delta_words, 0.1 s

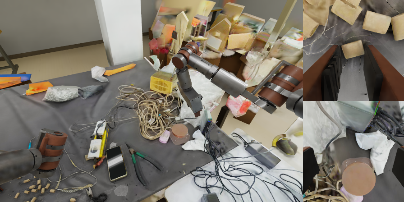R 202 497 521, 37 93 8, 25 -1 -97, 72. L -664 677 211, -1 100 0, 10 0 99, 21. Base. Camera 691, -1 65 76, 100 1 0

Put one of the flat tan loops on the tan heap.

R right 0 L right 1 up 3 near 1 tipaway 0 close 3 B500500500
